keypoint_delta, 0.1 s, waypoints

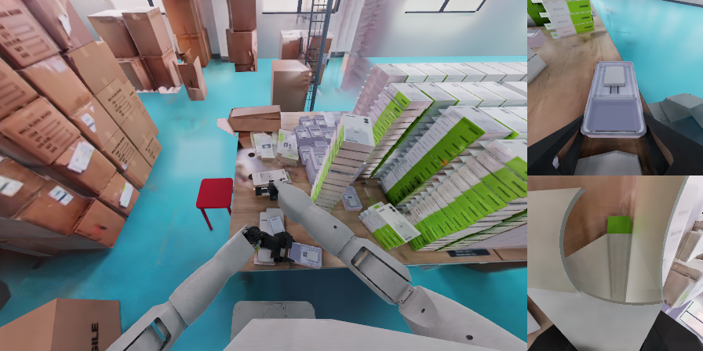R 66 770 500, 4 86 51, -6 -51 86, 39. L 130 784 191, 85 49 -18, -21 1 -98, 76. Base. Head 0 52. Camera 804, 0 78 62, 100 0 0

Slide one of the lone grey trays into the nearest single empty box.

R499498499502505490501491512 L500500501501500508498500488 B499499500
